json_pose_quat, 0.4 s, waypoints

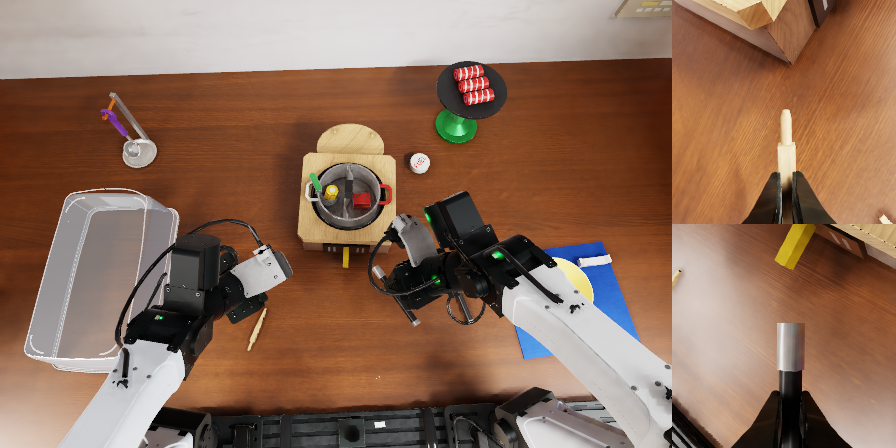R 224 -74 107, 9 52 -85, 43 -79 -43, 10. L 263 152 81, 50 -37 -78, -82 -48 -30, 7. Camera 67 26 796, 36 -1 -93, -4 -100 0
{"right": {"position": [0.224, -0.074, 0.107], "rotation": [0.252, -0.941, -0.200, -0.101], "gripper": 0.010}, "left": {"position": [0.263, 0.152, 0.081], "rotation": [0.020, 0.795, -0.510, 0.329], "gripper": 0.007}}

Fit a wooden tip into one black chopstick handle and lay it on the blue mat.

{"right": {"position": [0.225, -0.025, 0.162], "rotation": [0.422, -0.870, -0.253, -0.040], "gripper": 0.000}, "left": {"position": [0.264, 0.136, 0.104], "rotation": [-0.006, 0.663, -0.613, 0.429], "gripper": 0.000}}
